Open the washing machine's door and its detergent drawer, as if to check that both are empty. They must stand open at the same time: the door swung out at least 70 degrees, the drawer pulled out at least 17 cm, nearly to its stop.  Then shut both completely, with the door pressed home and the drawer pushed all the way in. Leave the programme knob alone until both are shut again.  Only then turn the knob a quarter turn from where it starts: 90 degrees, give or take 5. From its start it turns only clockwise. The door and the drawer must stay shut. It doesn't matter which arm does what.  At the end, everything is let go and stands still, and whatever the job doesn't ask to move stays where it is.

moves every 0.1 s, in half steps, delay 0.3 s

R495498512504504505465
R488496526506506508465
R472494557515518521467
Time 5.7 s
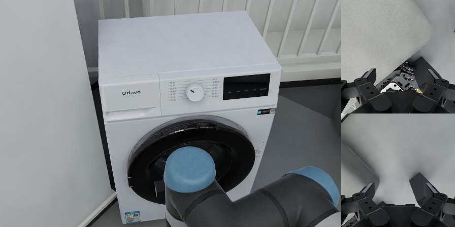C544 R510677326502600500598498521085 L434681228502600497598499519085

R461492581521526532483
R453488601530538546500
R451488605532540551500
R453488601534544555500
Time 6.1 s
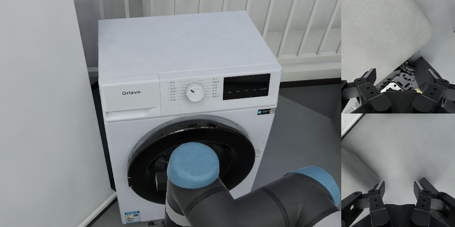C544 R506676333493600506599506514051 L434681228502600497598499519085

R455490596533544553500
R458490591533544553500
R459492588533544553500
R460492587534544555500
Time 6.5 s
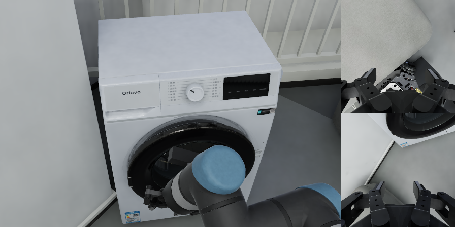C544 R497673352467589532593537494050 L434681228502600497598499519085

R460492587534544555500
R464494589534542555500
R464494589533542553500
R467496592533544553500
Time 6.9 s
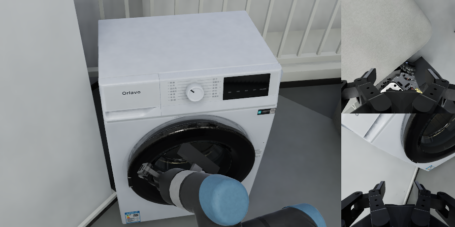C544 R490669369453563562571569483050 L434680228502600497598499519085

R465496596533544553500
R467496605533544553500
R466496613535542552500
R472498614530536546500
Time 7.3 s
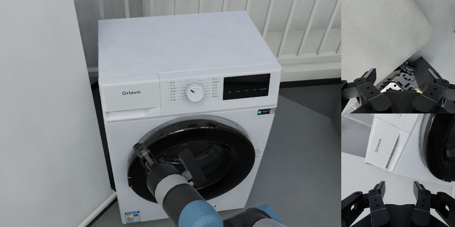C544 R483667386458530585538592486050 L434680228502600497598499519085

R475502611526530538500
R484504581512516521500
R488506554504508507500
R495504522
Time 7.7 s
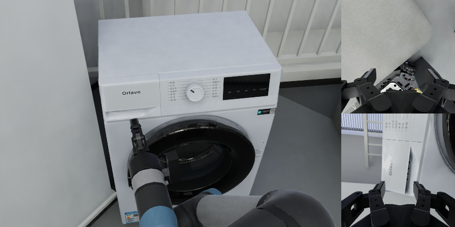C544 R478665407477500597505600502050 L434680228502600497598499519085

R498504510
R500506500
R500506500
R500506500
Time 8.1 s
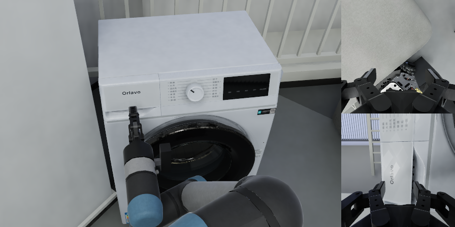C544 R476665416482495598499600505050 L434680228502600497598499519085

R500504500
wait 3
R495506512
R486508524
R483508540
R484506547
R488506546
R490504542
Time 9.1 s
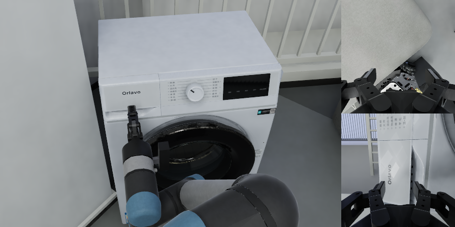C544 R474666419482495598499600505050 L434680228502600497598499519085

R495502532
R497500528
R498500517
R499500511
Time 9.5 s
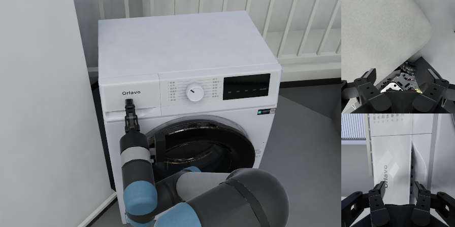C544 R472667426482495598499600505050 L434680228502600497598499519085

R499496506
R501494504
R500492503
R501490502
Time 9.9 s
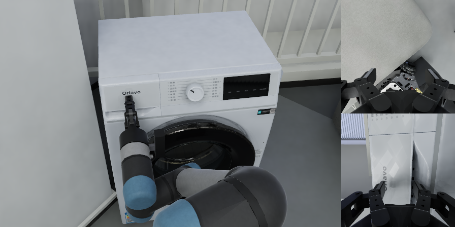C544 R472667429482495598499600505050 L434680228502600497598499519085

R501490502
R501492502
R501494502
R501494502
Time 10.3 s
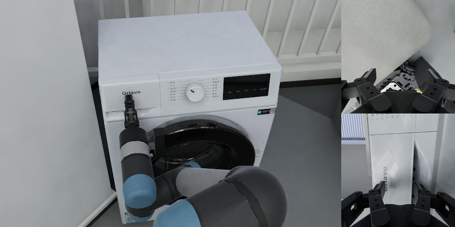C544 R471666430482496598500600504050 L434680228502600497598499519085

R501494502
R501494502
R500496500
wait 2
R502494499
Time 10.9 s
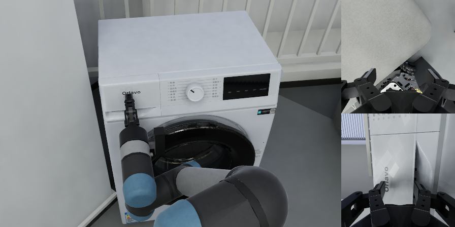C544 R472666430482495598500600505050 L434680228502600497598499519085

R502492499
R502492496
R502490493
R503490485
R505490478
R509490454
R513490437
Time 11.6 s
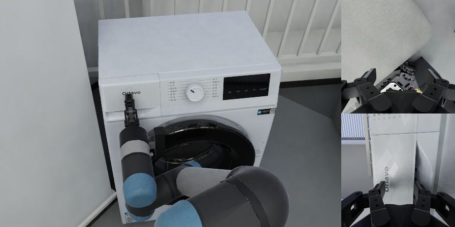C544 R472666429482496598500600504050 L434680228502600497598499519085

R517490414
R519490404
R520490395
R520490395
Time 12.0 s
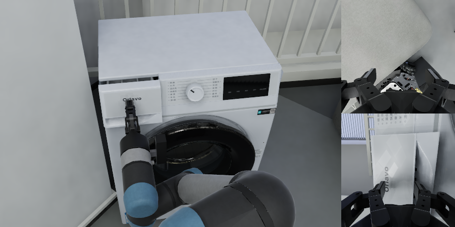C544 R473666421482496598500600504050 L434680228502600497598499519085

R520490395
R522490394
R519490407
R518490418
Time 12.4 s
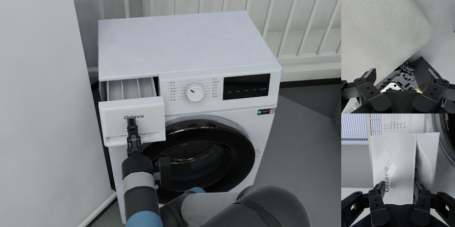C544 R476666403482496598500600504050 L434680228502600497598499519085

R513490443
R511488460
R508490478
R506490485
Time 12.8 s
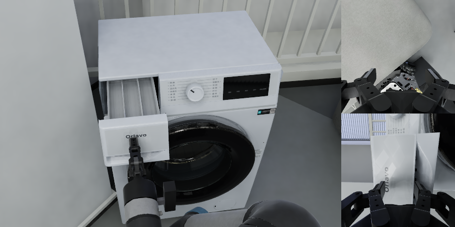C544 R479666387482496598500600504050 L434680228502600497598499519085

R505496491
R505502496
R505500496
hold
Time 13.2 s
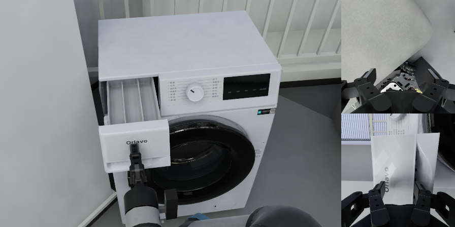C544 R480666384482496598500600504050 L434680228502600497598499519085

hold
hold
hold
hold
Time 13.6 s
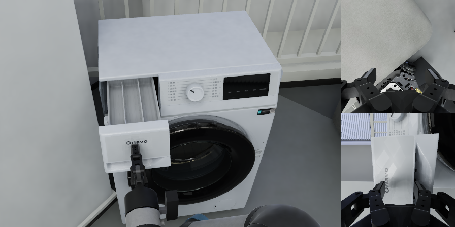C544 R480666383482495598499600505050 L434680228502600497598499519085

hold
R500504497
R501506494
R501506489
R503506485
R507504471
R511504460
R555506466490500500500
R597512480481500502500
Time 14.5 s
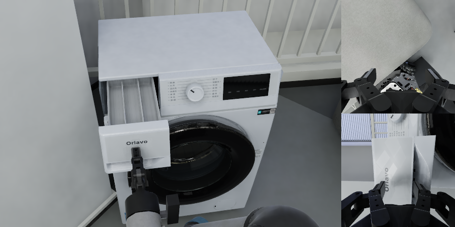C544 R481666381482495598499600505050 L434680228502600497598499519085

R639514505463500505500
R646516520451500507500
R649520540438502510500
R643524551434502511500
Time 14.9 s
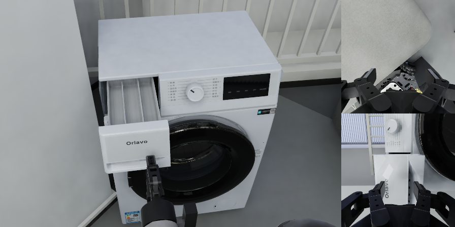C544 R493668376482503598499600497050 L434680228502600497598499519085

R632528570431502510500
R625530583428502510500
R609534602430502509500
R600534612431502510500
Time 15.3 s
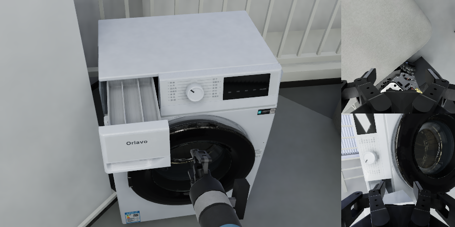C544 R519672383482539590493591460050 L434680228502600497598499519085

R592536619438502510500
R591536620440502508500
R581544615454502507500
R571548612465502505500
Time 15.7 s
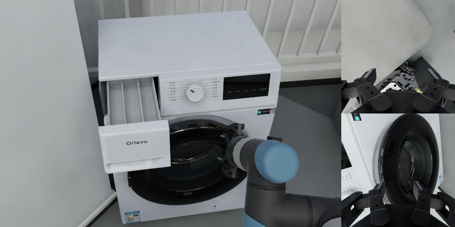C544 R539678402480573565488564424050 L434680228502600497598499519085

R541550578484500503500
R515546550493500501500
R498530517
R498514507
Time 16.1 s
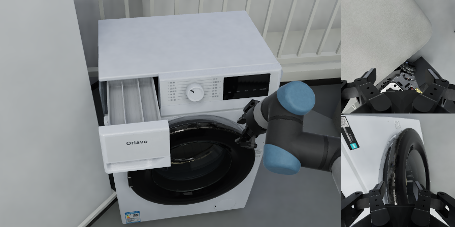C544 R553685422478587544485541410050 L434681228502600497598499519085

R499504498
R499504498
R500504500
hold
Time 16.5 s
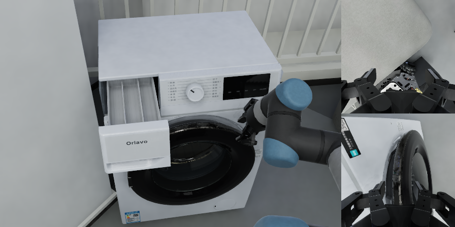C544 R554689426478588542485540410050 L434681228502600497598499519085

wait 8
R498510501
R495520504
R493532511
R490538516
R490538516
R489536512
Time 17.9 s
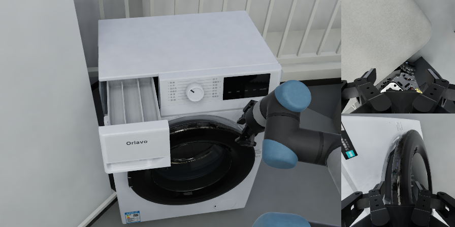C544 R554692427477588542485540409050 L434681228502600497598499519085

R491526508
R492522506
R496512501498502501500
R497508497
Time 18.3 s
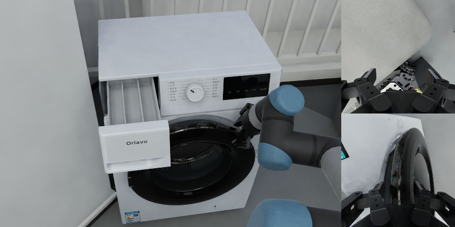C544 R553698430477588542485540410050 L434681228502600497598499519085

R499502486500504500500
R499502477500506500500
R500498456500514500500
R500498443500520500500
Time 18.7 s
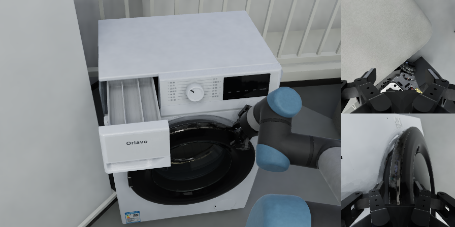C544 R552700430477588542484539409050 L434681228502600497598499519085

R498498422500526497500
R495498411500530497500
R487498396502534499500
R484498392500536500500
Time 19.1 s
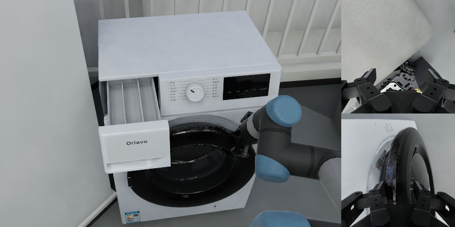C544 R553700423482588544475539411050 L434681228502600497598499519085

R476498388500536500500
R470498390500538500500
R461500392502538499500
R458500395502538499500
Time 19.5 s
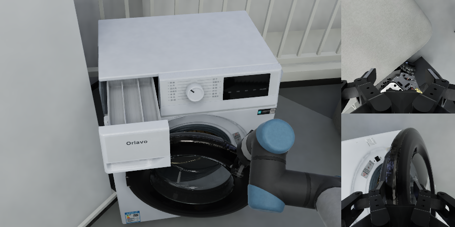C544 R551700404492588547457539419050 L434681228502600497598499519085

R449500397500536500500
R446500399500536500500
R439500403500538500500
R435502406500538500500
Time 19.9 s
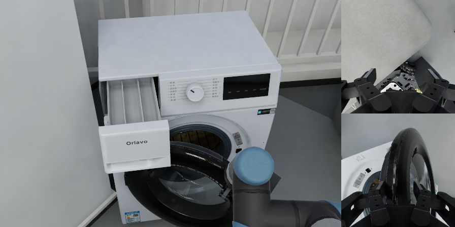C544 R544699385504588548439540432050 L434681228502600497598499519085

R428502412500538500500
R423500416500536500500
R418498422502538499500
R415498425502538499500
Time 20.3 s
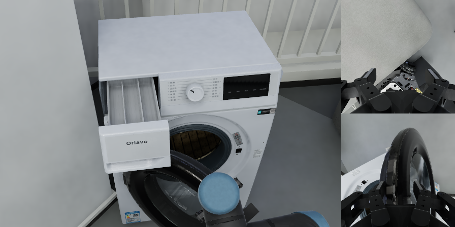C544 R533699368515588545424540449050 L434681228502600497598499519085

R415498438502536499500
R417498444500532500500
R425500456500528500500
R431500461500526500500
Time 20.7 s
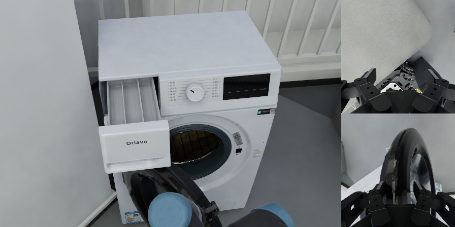C544 R518699354527588540414540469050 L434681228502600497598499519085

R444500473500520500500
R455498480500516500500
R471498487500510500500
R478498489500506500500
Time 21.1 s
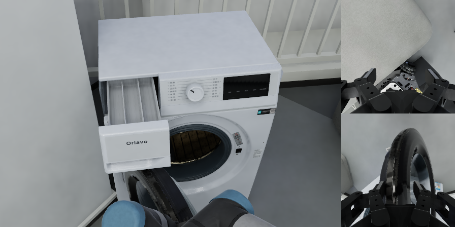C544 R505699346533588534410540485050 L434681228502600497598499519085

R491500495
R495500497
hold
hold
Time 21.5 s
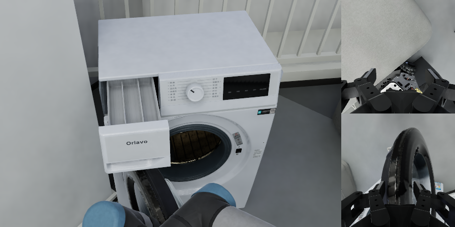C544 R500699344536588532409540491050 L434681228502600497598499519085

R507500502501498502500
R515500506501494502500
R533500515500488500500
R544500519500484500500
R564500530500476500500
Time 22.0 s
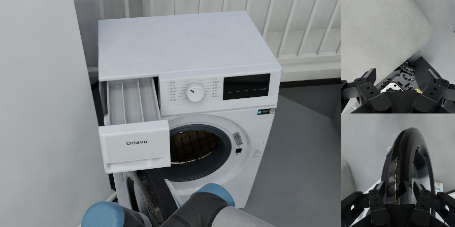C544 R500699344535588532409540490050 L434681228502600497598499519085

R576500539500470500500
R587500553502464499500
R591500560502464499500
R590500569500462500500
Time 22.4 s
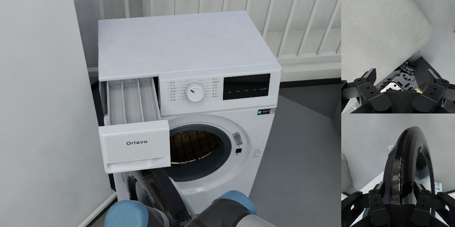C544 R509699348531588536411540480050 L434681228502600497598499519085

R585500572500462500500
R579500577500462500500
R576500580500462500500
R571500587500462500500
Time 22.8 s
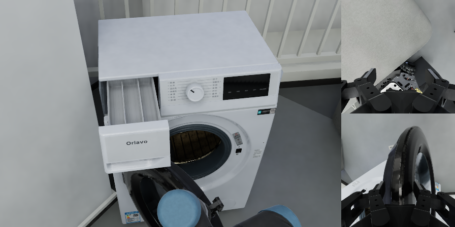C544 R525699360522588542418540459050 L434681228502600497598499519085

R565502589500462500500
R558502592500462500500
R553500596500462500500
R545500603500462500500
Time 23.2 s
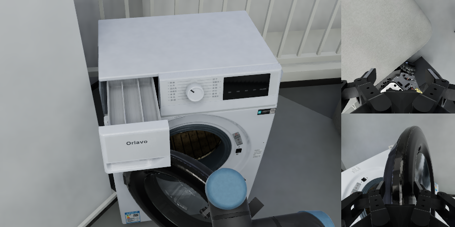C544 R538699375510588546430539440050 L434681228502600497598499519085

R542500605502462499500
R533500607503462500500
R529498608501462502500
R518498604500464500500
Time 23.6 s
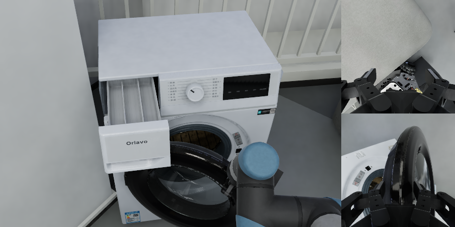C544 R547700393499588547446539425050 L434681228502600497598499519085

R514500599500466500500
R506500586502470499500
R505500579500474500500
R501500561500480500500
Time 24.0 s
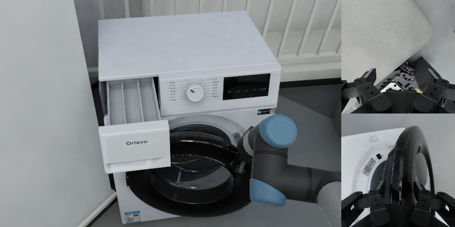C544 R552700412487588546465539415050 L434681228502600497598499519085

R501502551500484500500
R498502533500488500500
R499500527500490500500
R498500517500494500500
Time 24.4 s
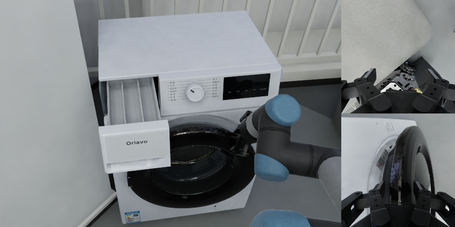C544 R552700426480588543479539410050 L434681228502600497598499519085

R500500513500496500500
R499502506
hold
hold
